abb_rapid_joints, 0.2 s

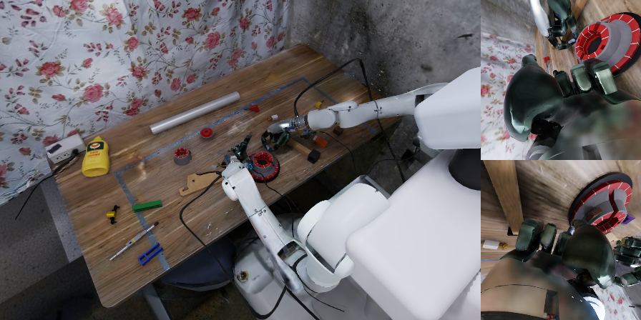R joints -28 -60 -64 -117 4 -30 5, 482 -56 38, -8 69 -72, -99 -1 11, 0, tips 46 -151 236, 44 -158 234, 37 -138 147, 59 -137 142, 72 -143 123. L joints 62 0 0 -122 -19 74 -5, 514 28 128, 30 -95 -2, 37 13 -92, 54, tips -38 140 233, -36 206 231, -9 153 138, 12 156 132, 27 165 118. Camera -57 482 1002, 47 -35 -81, -59 -80 0
T_ROB_R: MoveAbsJ [-27.6,-60.4,-63.7,-117.3,4.2,-29.7,4.7], vmax, fine, tool0;
T_ROB_R: g_MoveTo 0.0;
T_ROB_R: Set_thumb [46.3,-151.4,236.0];
T_ROB_R: Set_index [43.8,-157.7,234.2];
T_ROB_R: Set_middle [36.8,-137.6,146.5];
T_ROB_R: Set_ring [59.1,-137.0,141.9];
T_ROB_R: Set_little [72.5,-143.1,123.0];
T_ROB_L: MoveAbsJ [61.7,-0.5,0.1,-121.7,-19.3,74.2,-5.3], vmax, fine, tool0;
T_ROB_L: g_MoveTo 54.5;
T_ROB_L: Set_thumb [-37.7,140.1,233.1];
T_ROB_L: Set_index [-35.8,206.0,231.1];
T_ROB_L: Set_middle [-9.2,153.0,137.5];
T_ROB_L: Set_ring [12.3,155.6,131.6];
T_ROB_L: Set_little [26.6,165.2,118.3];

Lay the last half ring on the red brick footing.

T_ROB_R: MoveAbsJ [-27.8,-59.6,-64.0,-118.3,3.8,-31.3,4.3], vmax, fine, tool0;
T_ROB_L: g_MoveTo 57.1;
T_ROB_L: Set_thumb [-37.6,140.5,233.1];
T_ROB_L: Set_index [-35.6,205.3,231.1];
T_ROB_L: Set_ring [12.3,155.7,131.5];
